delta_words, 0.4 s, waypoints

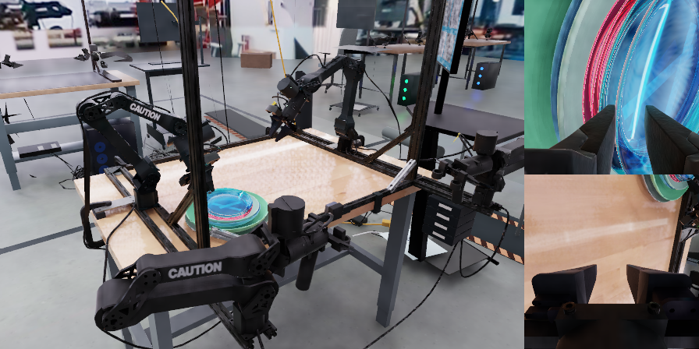R 50 454 1377, -53 76 -38, -62 -65 -44, 34. L -164 531 1075, 52 73 -44, 58 -68 -45, 15. Camera 611, 0 41 91, 100 0 0

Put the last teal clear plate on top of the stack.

R tipaway 0 open 1 L left 10 up 33 away 8 tipaway 5 tipleft 6 open 20
